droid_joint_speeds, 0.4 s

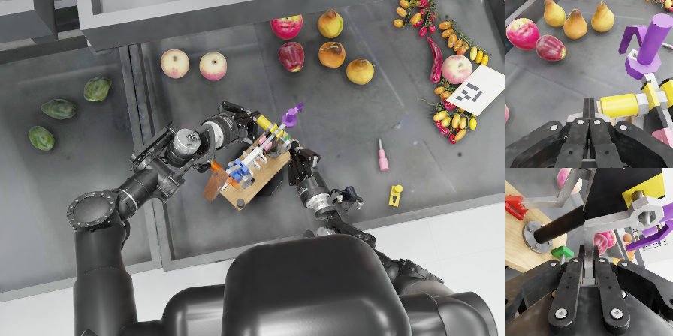R joints 9 4 40 48 -30 -3 35, 416 -107 148, 93 24 -27, 35 -39 85, 10. L joints -57 5 -11 -49 -61 12 12, 488 -11 219, 45 -62 -64, -83 -56 -4, 0. Camera 95 30 1314, 23 -2 -97, -9 -100 0

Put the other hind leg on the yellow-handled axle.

[0.12, 0.09, 0.00, -0.16, 0.00, 0.02, -0.02, 1.00, 0.00, 0.00, 0.00, 0.00, 0.00, 0.00, 0.00, 1.00]
